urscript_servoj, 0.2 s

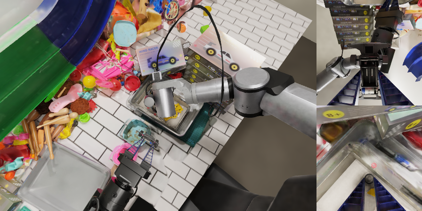R joints -66 -27 69 -52 -38 66 4, 529 -222 21, 40 -34 -85, -65 -76 0, 20. L joints -24 33 -26 -74 138 62 19, 378 7 212, 17 -98 0, 98 17 0, 36. Camera 310 38 771, 22 -26 -94, -76 -66 1
servoj([-1.1551, -0.4684, 1.2081, -0.9096, -0.6629, 1.1495, 0.0642]) # right
rq_move(206) # right
servoj([-0.4160, 0.5777, -0.4478, -1.2897, 2.4058, 1.0852, 0.3314]) # left
rq_move(167) # left

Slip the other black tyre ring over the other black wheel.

servoj([-1.1565, -0.4758, 1.2043, -0.9181, -0.6671, 1.1510, 0.0621]) # right
rq_move(255) # right
rq_move(255) # left
